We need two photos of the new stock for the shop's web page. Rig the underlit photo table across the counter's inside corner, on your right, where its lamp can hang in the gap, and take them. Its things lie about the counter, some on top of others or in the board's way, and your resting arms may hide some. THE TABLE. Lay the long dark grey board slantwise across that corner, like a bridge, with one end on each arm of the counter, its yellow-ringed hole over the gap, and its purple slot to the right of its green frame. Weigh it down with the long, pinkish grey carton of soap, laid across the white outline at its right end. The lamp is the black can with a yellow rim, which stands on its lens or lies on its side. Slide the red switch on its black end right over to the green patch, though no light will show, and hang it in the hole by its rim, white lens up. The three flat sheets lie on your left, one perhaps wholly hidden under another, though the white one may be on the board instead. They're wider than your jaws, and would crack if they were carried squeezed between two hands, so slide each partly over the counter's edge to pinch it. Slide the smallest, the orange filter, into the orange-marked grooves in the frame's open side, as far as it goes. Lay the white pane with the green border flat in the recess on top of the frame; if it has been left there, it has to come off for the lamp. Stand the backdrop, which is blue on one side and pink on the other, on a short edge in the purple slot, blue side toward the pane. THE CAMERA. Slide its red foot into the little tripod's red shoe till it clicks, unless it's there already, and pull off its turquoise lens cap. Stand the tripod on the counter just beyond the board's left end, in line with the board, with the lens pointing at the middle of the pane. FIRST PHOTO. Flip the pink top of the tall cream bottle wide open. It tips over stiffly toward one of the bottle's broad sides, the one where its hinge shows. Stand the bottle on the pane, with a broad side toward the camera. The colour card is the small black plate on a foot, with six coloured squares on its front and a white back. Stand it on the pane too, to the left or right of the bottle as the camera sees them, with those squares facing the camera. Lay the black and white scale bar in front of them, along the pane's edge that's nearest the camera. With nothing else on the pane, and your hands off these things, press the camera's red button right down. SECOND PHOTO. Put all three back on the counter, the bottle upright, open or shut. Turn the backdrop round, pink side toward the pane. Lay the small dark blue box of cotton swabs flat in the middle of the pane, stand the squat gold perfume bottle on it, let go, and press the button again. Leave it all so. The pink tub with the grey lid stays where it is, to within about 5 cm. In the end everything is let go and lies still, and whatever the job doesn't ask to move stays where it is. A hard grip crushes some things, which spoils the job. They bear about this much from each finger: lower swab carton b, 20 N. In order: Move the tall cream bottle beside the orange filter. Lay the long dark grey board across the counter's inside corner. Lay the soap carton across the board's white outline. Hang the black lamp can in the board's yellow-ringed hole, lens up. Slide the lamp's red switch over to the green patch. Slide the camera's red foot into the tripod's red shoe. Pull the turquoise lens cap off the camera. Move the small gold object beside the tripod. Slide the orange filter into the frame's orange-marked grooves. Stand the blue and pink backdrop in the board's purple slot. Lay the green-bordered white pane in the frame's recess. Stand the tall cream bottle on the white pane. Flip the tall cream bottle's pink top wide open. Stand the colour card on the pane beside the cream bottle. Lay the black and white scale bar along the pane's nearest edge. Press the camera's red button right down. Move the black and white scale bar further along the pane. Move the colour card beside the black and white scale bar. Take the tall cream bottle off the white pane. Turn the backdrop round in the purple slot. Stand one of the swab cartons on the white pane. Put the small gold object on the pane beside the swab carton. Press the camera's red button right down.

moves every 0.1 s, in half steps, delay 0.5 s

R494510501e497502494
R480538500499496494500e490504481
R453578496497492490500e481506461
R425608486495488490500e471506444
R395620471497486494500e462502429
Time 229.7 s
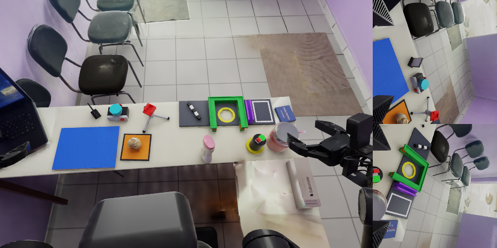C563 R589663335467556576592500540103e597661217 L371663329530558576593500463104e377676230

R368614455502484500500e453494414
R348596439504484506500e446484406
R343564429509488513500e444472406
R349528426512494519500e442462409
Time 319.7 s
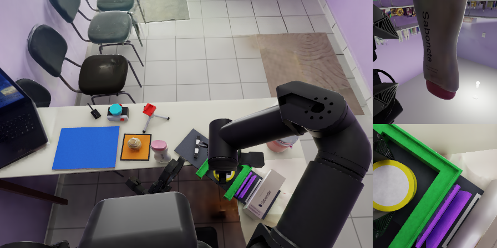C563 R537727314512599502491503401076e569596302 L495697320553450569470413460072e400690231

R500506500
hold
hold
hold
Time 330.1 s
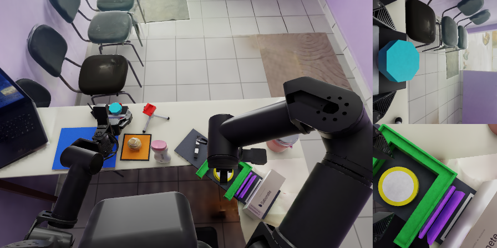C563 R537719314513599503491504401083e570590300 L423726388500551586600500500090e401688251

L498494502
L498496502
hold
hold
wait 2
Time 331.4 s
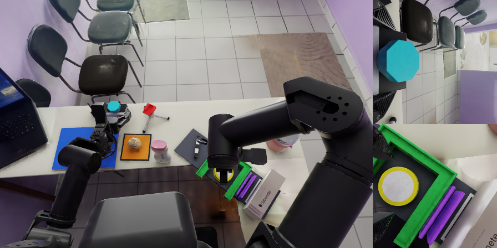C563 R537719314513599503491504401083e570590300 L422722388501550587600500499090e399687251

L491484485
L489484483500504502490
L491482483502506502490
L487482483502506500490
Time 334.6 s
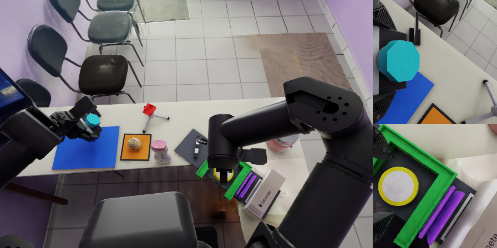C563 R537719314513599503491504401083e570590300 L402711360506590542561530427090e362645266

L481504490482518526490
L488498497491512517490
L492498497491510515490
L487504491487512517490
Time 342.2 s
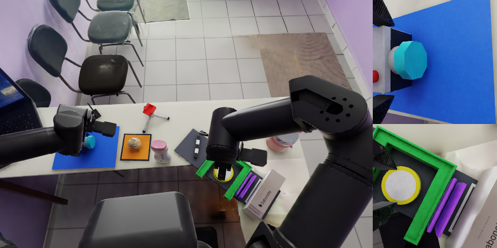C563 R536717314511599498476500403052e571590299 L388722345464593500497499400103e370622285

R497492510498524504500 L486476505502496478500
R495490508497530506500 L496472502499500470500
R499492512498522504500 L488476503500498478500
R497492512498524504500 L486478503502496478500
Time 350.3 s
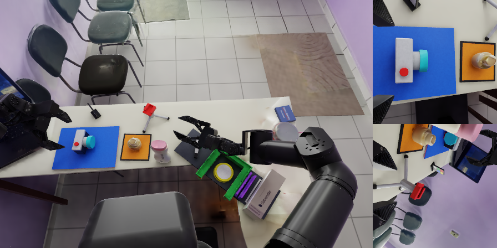C563 R490706360415517550538454580051e586637292 L386705345534594499498500400103e356621263

R485500507489502507500
R487500507492502505500
R486502505490500505500
R486502505486500505500
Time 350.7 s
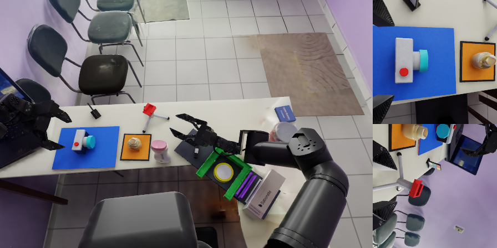C563 R487706362415515551544465583051e583640293 L386705345534594499498500400103e356621263

R486502505488500503500
R486500503490498503500
R486498505490498503500
R489498507492500503500
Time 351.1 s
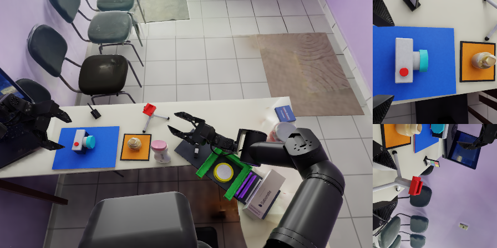C563 R485706365416516551547473584051e582641294 L386705345534594499498500400103e356621263

R488496505494500503500
R488496503492500503500
R488498503492500503500
R488496505492498503500
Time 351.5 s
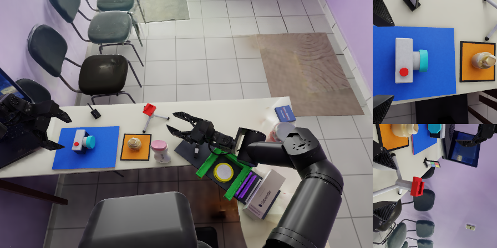C563 R483708366415518550547482586051e581642295 L386705345534594499498500400103e356621263

R488498505492498503500
R491496507492500503500
R490498505492500501500
R488498505492498503500
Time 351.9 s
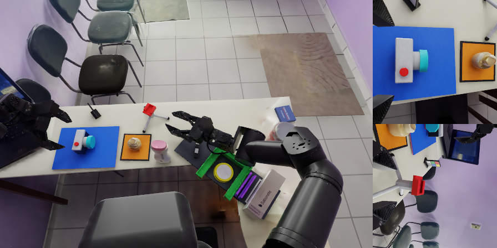C563 R482708367415520549548488587051e581641295 L386705345534594499498500400103e356621263

R488496505492498503500
R490498505494500501500
R494496503
R494494501
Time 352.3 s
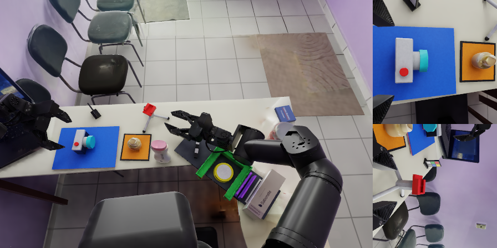C563 R481709368415523548548495588051e580641295 L386705345534594499498500400103e356621263

R494496501
R496496500
R496496500
R496498500
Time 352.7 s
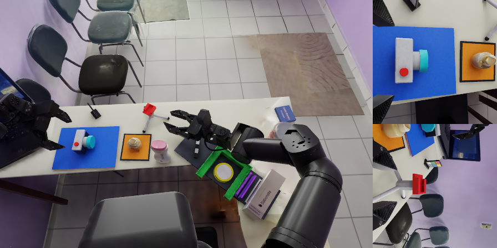C563 R480709368415524546548500588051e580640296 L386705345534594499498500400103e356621263

hold
hold
hold
hold
R490504505 L504510500
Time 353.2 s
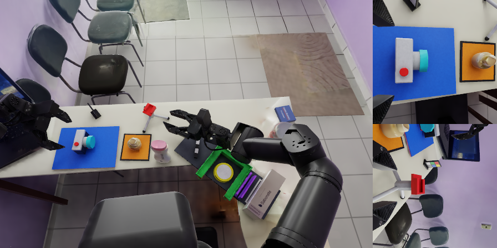C563 R480709368415524546548500588051e580640296 L386705345534594499498500400103e356621263

R479506512 L506520501
R475508514 L510526499
R475510512 L512526499
R477510512 L512526499
R477510512 L510526499
R481508512 L508522499
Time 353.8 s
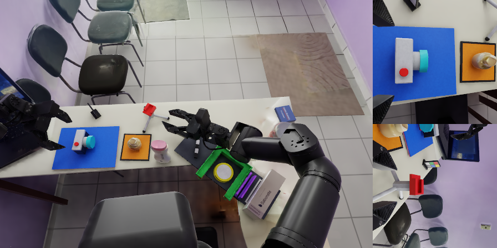C563 R478709369415524546547500588051e579640297 L386706345534594499498500400103e356621263

R479510510 L510522499
R477510512500498500500 L510522501
R475510512 L510524499
R477510514 L510524499
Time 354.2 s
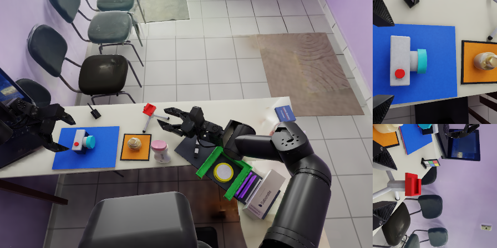C563 R473710372415524546547500588051e574643299 L388711345533594499498500400103e356622264

R475510512 L512524499
R481508510 L510520499
R483508509 L510518499
R483510511 L508520501
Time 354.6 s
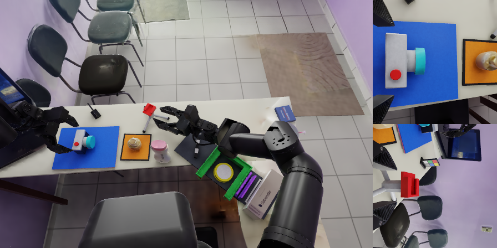C563 R468711375414524545547500588051e569645300 L389715345533594499498500400103e357624265

R481508510 L508520499
R483508508 L508518499
R487506507 L510516499
R490506505 L508512499
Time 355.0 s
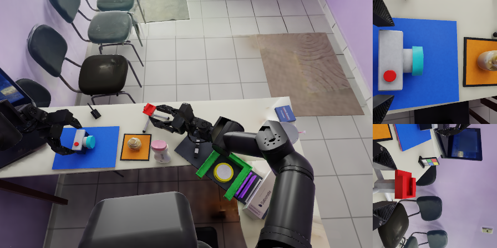C563 R464713377414524545547500588051e565647302 L391719345533594499498500400103e358625267

R496504502500500500460 L504506500500500498460
R500504500500500500460 L502502502500500498460
R502502500500500500460 L502500502500500500460
R502502500500500500476 L502500502500500500460
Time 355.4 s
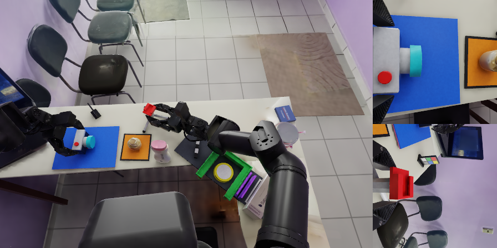C563 R460714379414524545547500588051e561649302 L392722345533594499498500400103e358626268

R502500500500500500477 L502500502500500500460
R502500500500500500477 L502500500500502500460
L502494500
L502488500
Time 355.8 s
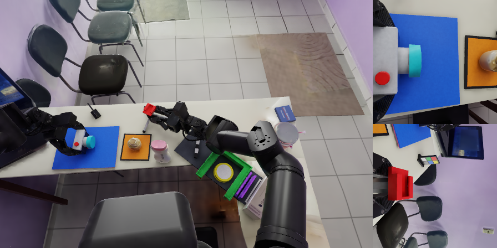C563 R459714380414524545547500589024e560649302 L392723345534594499499500400090e358626268

L502486502
L498484504
L496484504
L496484504
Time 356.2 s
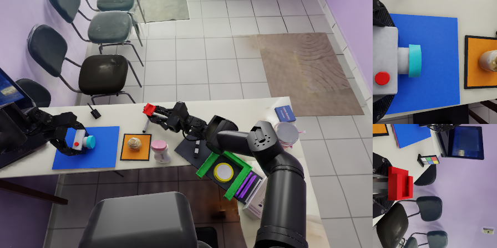C563 R459714380414524545546500589024e560649302 L392724345534594499498500400090e359626268

L496486504
L496486504
L496486504
L498486504
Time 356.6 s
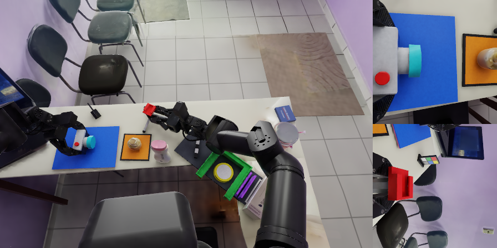C563 R459714380414524545546500589024e560649302 L393722344534594498497499400090e358626268

L498486504
L496486504
L496486504
L496486504
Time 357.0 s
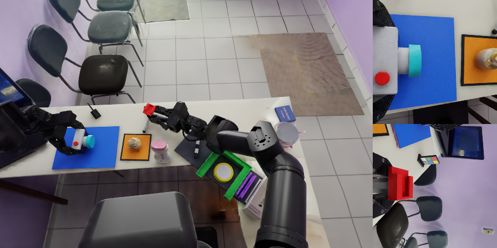C563 R459714380414524545546500589024e560649302 L393721344534594498497499400090e358625268

L498486504
L496486504
L496486504
L496490504
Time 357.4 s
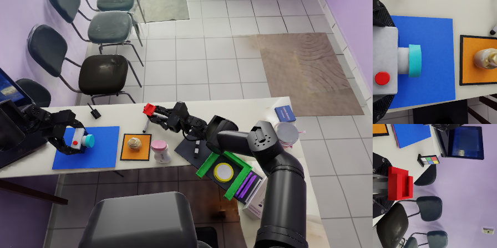C563 R459714380414524545546500589024e560649302 L393719344534594498497499400090e358625267

L498492504
L498494504
L496494504
L496494504
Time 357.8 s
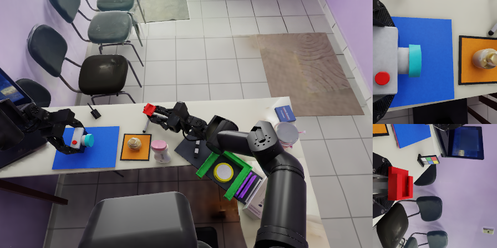C563 R459714380414524545546500589024e560649302 L393718344534594498497499400090e358624267

L496494504
L496496502
hold
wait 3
L504498504502498500490e500500500
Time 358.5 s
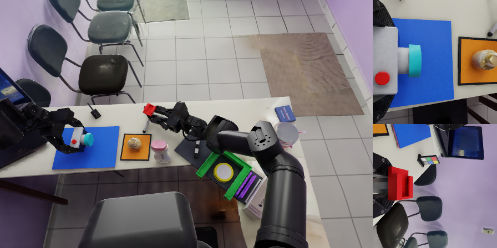C563 R459714380414524545546500589024e560649302 L393717345534594499498499400090e357624267

L515492515504494496490e502498504
L531486532507492491490e505498510
L544480546509488487490e507498515
L557474559511484485490e510496521
L564466571515480483490e512494525
L573458578516476481490e514492527
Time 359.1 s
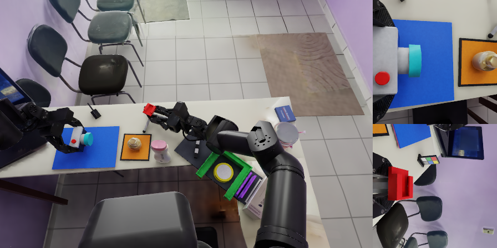C563 R459714380414524545546500589024e560649302 L393716346535594500499500400090e357624267

L575454582514474479490e517492531
L577452582512472479490e521490534
L573450584510468479490e523488536
L571448578508468479490e523486536
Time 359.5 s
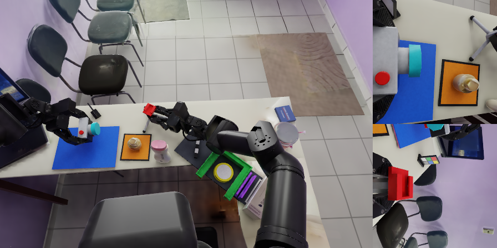C563 R459714380414524545546500589024e560649302 L402711356543589512512507401090e359623269

L566454571504466482490e525486536
L562460563501464486490e527484536
L561464551497466488490e529482538
L562468539495468490490e531480535
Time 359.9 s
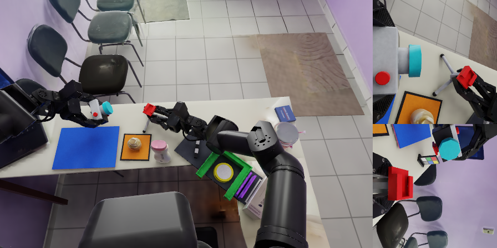C563 R459714380414524545546500589024e560649302 L416702374552580531535513407090e362621275

L558476525492470495490e533480535
L557484507488472497490e533480533
L558488493486476499490e535478531
L553494481482480504490e535478529
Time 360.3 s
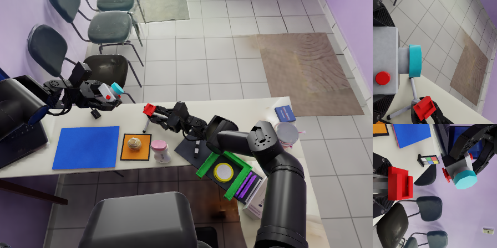C563 R459714380414524545546500589024e560649302 L428694388550572547561509422090e367619282

L550498470481484508490e537478529
L549496462481486510490e534478525
L546496456483490509490e532478523
L542494452483494511490e530480520
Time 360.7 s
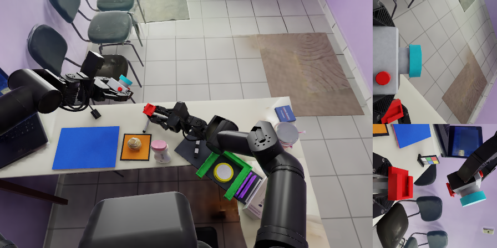C563 R459714380414524545546500589024e560649302 L438690392541574553579500439090e373615288

L534496447483496513490e530482518
L534492451485498511490e527482514
L528492453487500511490e523484512
L523494460491502511490e519488510
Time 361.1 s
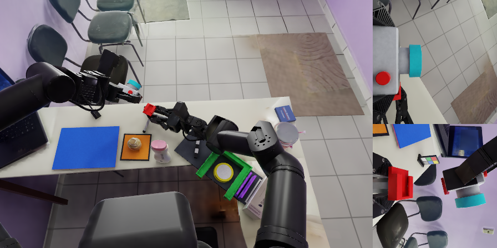C563 R459714380414524545546500589024e560649302 L447690384530584546587496451090e380610294

L517494466493502509490e515490507
L514494475494502504490e512492505
L509496485496502504490e508494503
L503500494e506498503
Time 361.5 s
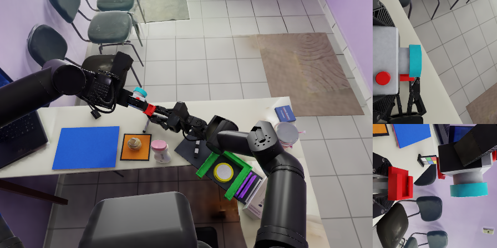C563 R459714380414524545546500589024e560649302 L453689374521591536589497455090e385607297

L504502498
hold
hold
hold
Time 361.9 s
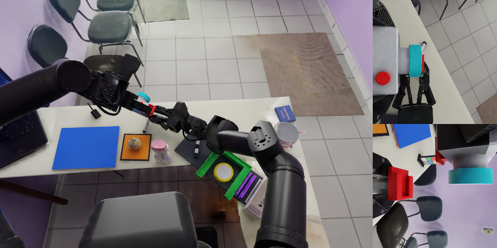C563 R459714380414524545546500589024e560649302 L455688368517594531589499454090e388605298

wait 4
L502510502
L502516504
L504518506
L503518506
L502518504
L502516504
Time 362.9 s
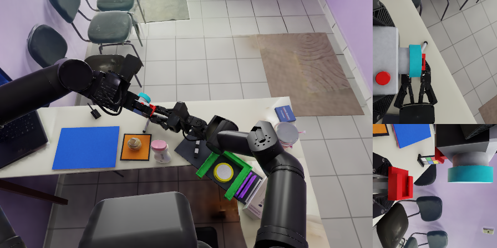C563 R459714380414524545546500589024e560649302 L456688367516594530589500454090e389605299

L502514504
L500512504
L500512504
L500510504
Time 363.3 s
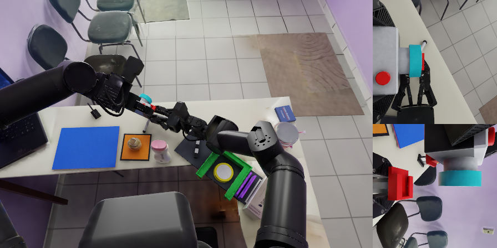C563 R459714380414524545546500589024e560649302 L457691368516594530589500454090e390607300

L502510504
L502510504
L500510502
L500508502
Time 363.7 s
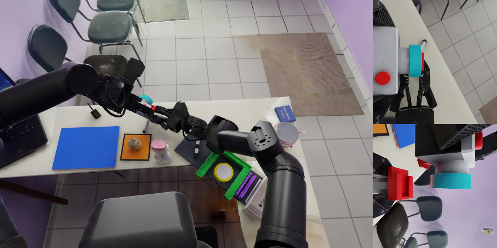C563 R459714380414524545546500589024e560649302 L457694369516594530589500454090e390608300

L500508502
L500508504
L500508504
L502508504
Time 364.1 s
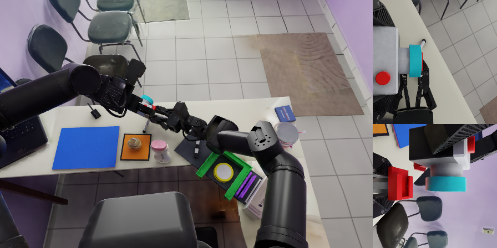C563 R459714380414524545546500589024e560649302 L457695369516594530589500454090e391609301

L502510502
L500510502
L500506502
hold
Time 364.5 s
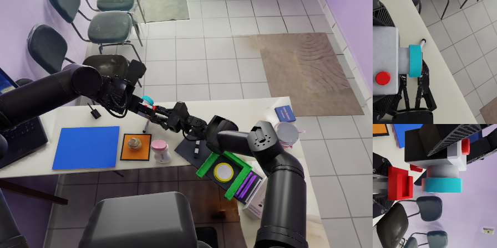C563 R459714380414524545546500589024e560649302 L457697370516594530589500454090e391609301

hold
hold
hold
L498510498
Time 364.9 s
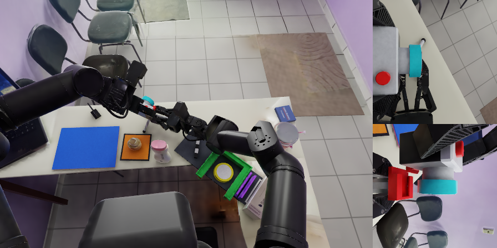C563 R459714380414524545546500589024e560649302 L458698370516594530589500454090e392610301

L498518496
L499522492498502500490
L497522494
L500514504
L505506512
L505502508
L504502506
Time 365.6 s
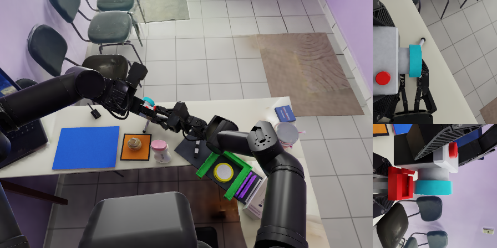C563 R459714380414524545546500589024e560649302 L458700370516594530588500453090e392611301

L505500510
L507500511
L505500508
L503502506
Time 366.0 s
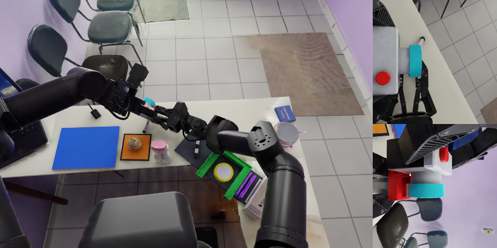C563 R459714380414524545546500589024e560649302 L458703371516594530588500453090e393612302

L503502506
L505502508
L505500508
L503500506
